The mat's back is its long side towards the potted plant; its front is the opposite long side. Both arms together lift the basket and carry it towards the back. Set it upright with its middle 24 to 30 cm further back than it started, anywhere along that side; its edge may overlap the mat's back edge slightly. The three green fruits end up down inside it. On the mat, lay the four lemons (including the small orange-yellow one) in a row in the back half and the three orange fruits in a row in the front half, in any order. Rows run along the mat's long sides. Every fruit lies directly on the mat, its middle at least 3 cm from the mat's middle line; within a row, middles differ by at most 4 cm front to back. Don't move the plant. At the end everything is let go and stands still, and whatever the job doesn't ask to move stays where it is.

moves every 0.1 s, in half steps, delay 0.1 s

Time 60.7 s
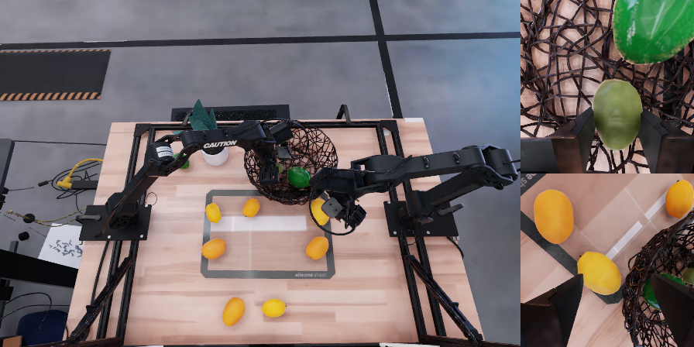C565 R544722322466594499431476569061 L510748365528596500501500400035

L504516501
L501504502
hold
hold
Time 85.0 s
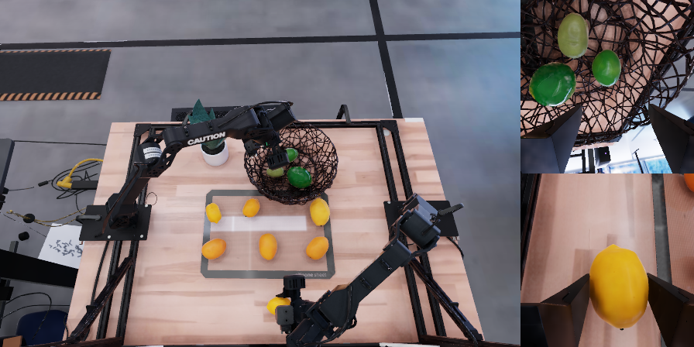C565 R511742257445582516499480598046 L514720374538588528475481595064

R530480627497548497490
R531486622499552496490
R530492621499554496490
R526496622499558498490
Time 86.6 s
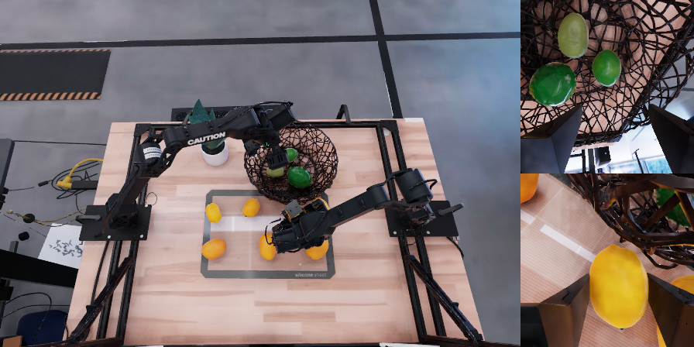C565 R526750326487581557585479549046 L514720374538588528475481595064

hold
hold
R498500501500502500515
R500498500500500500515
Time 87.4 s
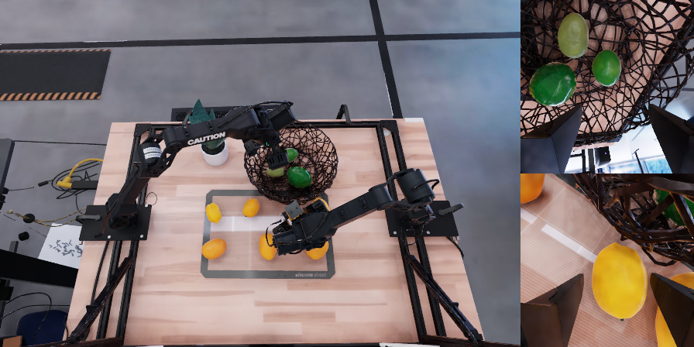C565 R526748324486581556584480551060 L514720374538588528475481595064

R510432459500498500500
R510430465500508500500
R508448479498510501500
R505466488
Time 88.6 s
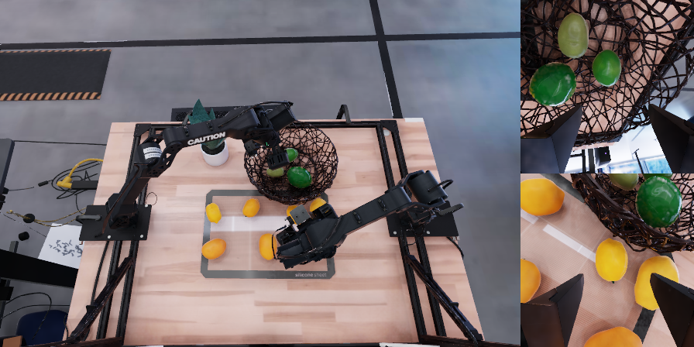C565 R528732316487581557585480549060 L514720374538588528475481595064

hold
hold
hold
hold
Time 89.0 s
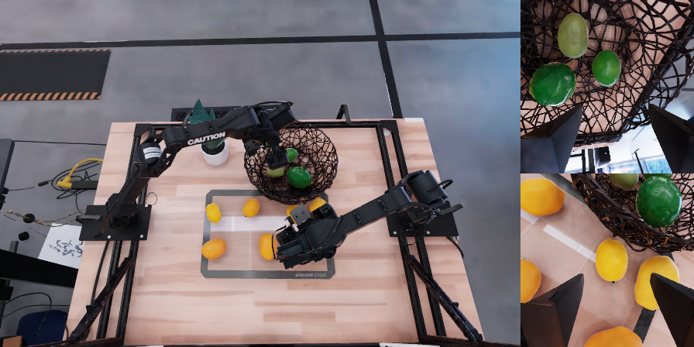C565 R528732316487581556585480549060 L514720374538588528475481595064

hold
hold
hold
hold
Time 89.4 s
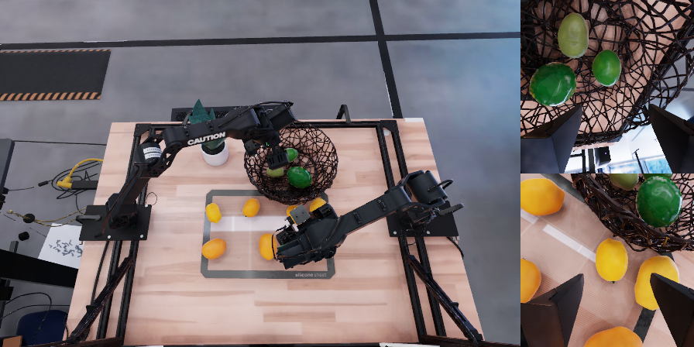C565 R528732315487581557585480549060 L514720374538588528475481595064

done
